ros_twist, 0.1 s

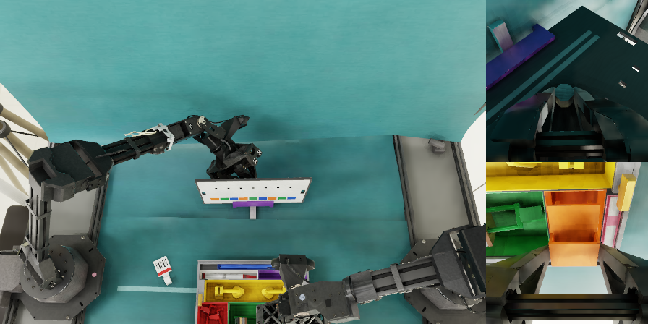R -106 -89 73, -13 1 -99, 0 -100 -1, 47. L 219 -2 107, -46 -63 -62, 0 -70 72, 17. Camera -147 -4 1031, 42 3 -91, 2 -100 -2

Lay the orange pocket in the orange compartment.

right_twist: {linear: {x: 0.000, y: 0.000, z: -0.030}, angular: {x: 0.00, y: 0.00, z: 0.00}}
right_gripper: {position: 0.035}
left_twist: {linear: {x: 0.000, y: 0.000, z: -0.004}, angular: {x: 0.00, y: 0.00, z: 0.00}}
left_gripper: {position: 0.000}
